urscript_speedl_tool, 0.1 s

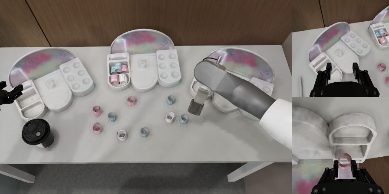R 234 759 481, 24 82 51, -90 0 43, 27. L -396 604 352, 16 56 81, 98 1 -20, 46. Camera 833, -1 89 46, 100 1 0

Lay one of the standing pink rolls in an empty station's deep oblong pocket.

speedl(in_tool([0.009, 0.017, 0.027, 0.00, 0.00, 0.00]), a=5) # right
rq_move(201) # right
speedl(in_tool([0.000, 0.000, 0.000, 0.00, 0.00, 0.00]), a=5) # left
rq_move(95) # left
